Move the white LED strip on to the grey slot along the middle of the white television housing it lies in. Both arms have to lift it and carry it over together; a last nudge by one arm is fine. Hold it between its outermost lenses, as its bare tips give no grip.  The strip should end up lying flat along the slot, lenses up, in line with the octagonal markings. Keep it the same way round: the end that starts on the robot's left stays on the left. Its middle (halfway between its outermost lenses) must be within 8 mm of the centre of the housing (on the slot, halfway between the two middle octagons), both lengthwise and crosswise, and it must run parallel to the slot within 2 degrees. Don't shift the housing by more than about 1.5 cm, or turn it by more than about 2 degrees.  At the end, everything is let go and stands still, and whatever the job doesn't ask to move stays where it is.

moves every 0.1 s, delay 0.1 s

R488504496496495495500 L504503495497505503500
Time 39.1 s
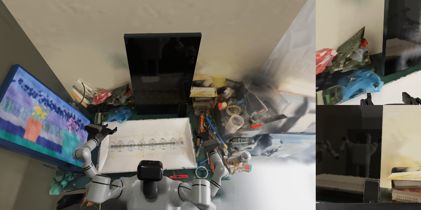C558 R576792385477526594597498524066e566784265 L419794387526558577595501467066e415782290

R475507491493490490500 L508507489494510507500
R470509490492487487500 L509508487493512509500
R472510490491487487500e531489499 L508508488494511509500
R473510490491487487500e534488503 L508509488494512508500
R477509490492487485500 L508509488493512508500e483490506
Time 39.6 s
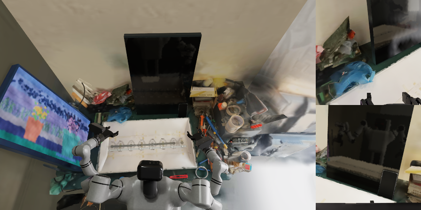C558 R561797381465545583589487544066e574781267 L423798381531570565586509450066e409778293

R477510491492488486500 L507509488493512508500
R475510491492487487500 L507509489494512509500
R475511491492487487500 L507510489493511509500
R476511492492487486500 L507511490493511509500
R477511492492487486500 L505511490493512508500
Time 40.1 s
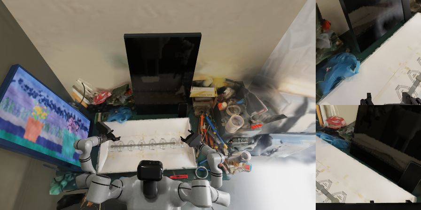C558 R548803376461565565572478565066e584776277 L427804375531582549572514432066e404774298

R478510493492487487500 L506511490493512508500
R479511493492487487500 L506511490494511509500
R480511494492487487500 L506511491494512509500
R480512494492487487500 L505512491493512508500e491488510
R480512494493487487500 L505512492493511508500e491487511
